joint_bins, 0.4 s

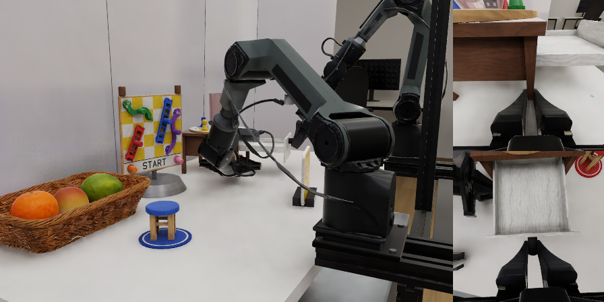R joints 10 83 -28 -3 11 0, 278 -248 91, 43 11 -90, 25 -97 0, 16. L joints -33 150 -89 62 -44 -33, 408 -124 22, 24 -88 -41, -97 -26 0, 11. Camera -123 877 282, 48 -86 -18, -87 -49 0

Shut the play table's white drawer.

131 148 103 125 134 133 0 128 128 128 129 128 127 0
